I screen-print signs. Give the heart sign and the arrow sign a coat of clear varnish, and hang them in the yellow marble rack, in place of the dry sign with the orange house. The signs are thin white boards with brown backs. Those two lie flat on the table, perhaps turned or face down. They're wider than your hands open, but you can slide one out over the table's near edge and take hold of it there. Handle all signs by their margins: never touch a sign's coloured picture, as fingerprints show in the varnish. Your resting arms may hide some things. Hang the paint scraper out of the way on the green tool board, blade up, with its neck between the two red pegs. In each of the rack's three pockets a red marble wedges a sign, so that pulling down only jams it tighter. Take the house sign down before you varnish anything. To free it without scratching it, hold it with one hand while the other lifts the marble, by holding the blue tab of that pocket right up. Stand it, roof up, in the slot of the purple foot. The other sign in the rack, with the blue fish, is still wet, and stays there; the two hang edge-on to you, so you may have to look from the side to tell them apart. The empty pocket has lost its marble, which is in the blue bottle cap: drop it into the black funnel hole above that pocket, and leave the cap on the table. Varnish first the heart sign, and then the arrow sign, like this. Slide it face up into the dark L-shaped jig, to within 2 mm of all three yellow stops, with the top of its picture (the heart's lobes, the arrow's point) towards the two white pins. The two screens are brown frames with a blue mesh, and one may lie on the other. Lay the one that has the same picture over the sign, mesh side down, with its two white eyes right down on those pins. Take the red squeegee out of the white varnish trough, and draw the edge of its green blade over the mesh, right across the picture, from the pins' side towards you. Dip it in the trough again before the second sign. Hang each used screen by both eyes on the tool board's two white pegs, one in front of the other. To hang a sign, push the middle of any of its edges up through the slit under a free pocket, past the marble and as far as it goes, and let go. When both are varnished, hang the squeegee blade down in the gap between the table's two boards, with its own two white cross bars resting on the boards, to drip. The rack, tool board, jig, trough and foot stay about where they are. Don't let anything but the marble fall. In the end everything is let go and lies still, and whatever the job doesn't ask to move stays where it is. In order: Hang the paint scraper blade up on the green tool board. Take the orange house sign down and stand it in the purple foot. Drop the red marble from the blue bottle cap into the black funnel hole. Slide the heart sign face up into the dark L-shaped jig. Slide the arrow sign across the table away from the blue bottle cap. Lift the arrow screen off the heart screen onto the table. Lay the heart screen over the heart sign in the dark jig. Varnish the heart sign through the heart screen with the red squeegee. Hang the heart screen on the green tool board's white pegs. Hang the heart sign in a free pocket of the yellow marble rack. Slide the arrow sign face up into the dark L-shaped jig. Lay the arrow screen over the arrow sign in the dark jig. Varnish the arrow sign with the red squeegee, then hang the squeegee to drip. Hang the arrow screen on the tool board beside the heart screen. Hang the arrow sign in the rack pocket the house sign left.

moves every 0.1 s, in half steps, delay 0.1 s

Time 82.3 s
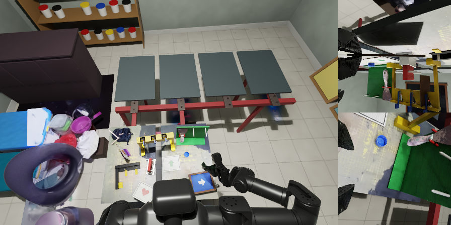C561 R560803316481582555595501533063e630698242 L457828252535522591509402520004e392743196

L504500494490448499497
L504504494492460499497
L498520498496476502497
L500532498498486500497
L498530498
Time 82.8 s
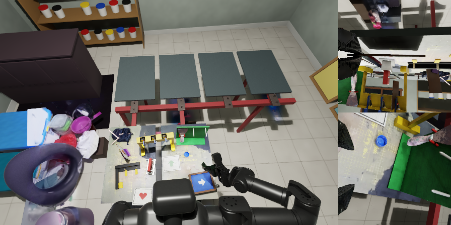C561 R560803316481582555595501533063e630698242 L458830251501528596499404528004e409748185

L500520502
L500510500
L498506498
L498504498
L498504498
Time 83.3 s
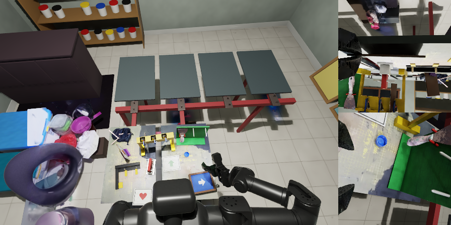C561 R560803316481582555595501533063e630698242 L458833251500527596499404527004e412751185

L498504498
L498504498
L498504498
L498504498
L498504498
L498504498
L500504498
L500522498500500502527
L498538498500500502527
L501528486502500500521
L504514472502502500508
L505504462
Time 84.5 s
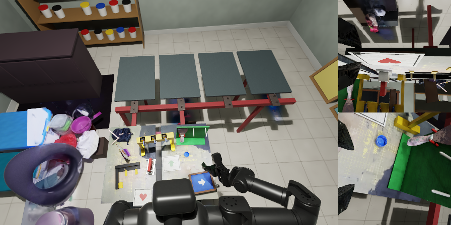C561 R560803316481582555595501533063e630698242 L458840249499528596500404528028e415752185

L504498458
L505496468
L504496478
L505494492
L504494496
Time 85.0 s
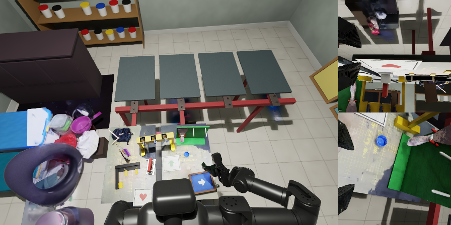C561 R560803316481582555595501533063e630698242 L458841242500529596500404529029e417752183

L504494498
L504494498
L504494500
L504494500
L504494500
L504494500
L504494500
L504496500
L504498500
L502498500
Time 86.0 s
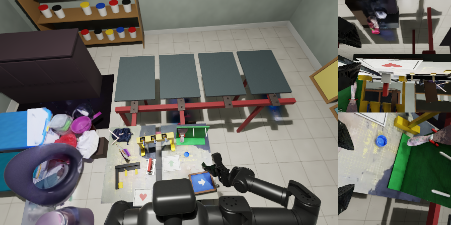C561 R560803316481582555595501533063e630698242 L458840242500528596500404528029e416751183

hold
hold
L500500504490506505540
L497502510477512508540
L497500512465520513540
L501498514454526516533
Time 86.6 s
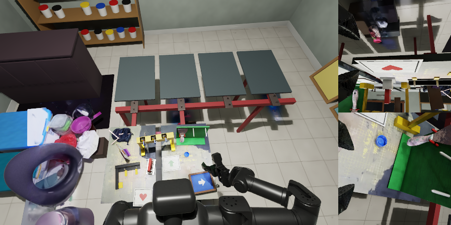C561 R560803316481582555595501533063e630698242 L458842243504541591507409540062e410750186

L503494514452530516521
L505490512454532516512
L503490512456534518500
L503492512454536518500
L497492516452536522500
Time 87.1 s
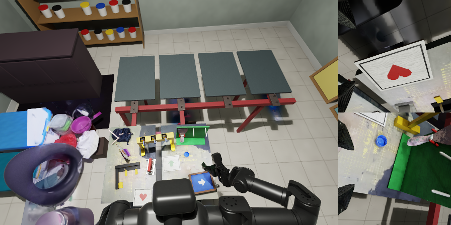C561 R560803316481582555595501533063e630698242 L458843243515580559539441571089e389745204

L494488520450536524500
L494484528450536526500
L493480538454536524500
L492476549464532521500
L488480547466530521500
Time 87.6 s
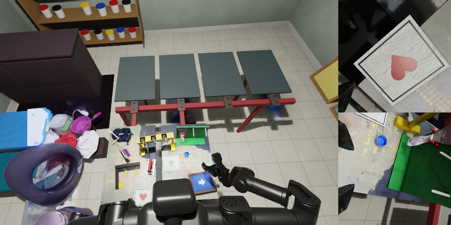C561 R560803316481582555595501533063e630698242 L457841244508598516567483572089e380741222

L492500542479522514500
L498518542494512505500
L497526514496504504500
L497520510
L500510504
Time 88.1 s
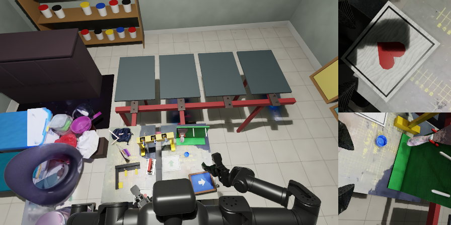C561 R560803316481582555595501533063e630698242 L455843249500600500577500563089e381743231

L500502504
L500500504
hold
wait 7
L498504500
L496510500
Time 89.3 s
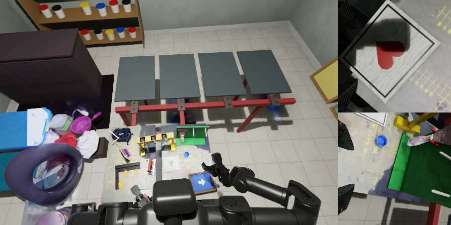C561 R560803316481582555595501533063e630698242 L455844250500600500577500563089e381744231

L498512500
L500510500
L502506500
hold
hold
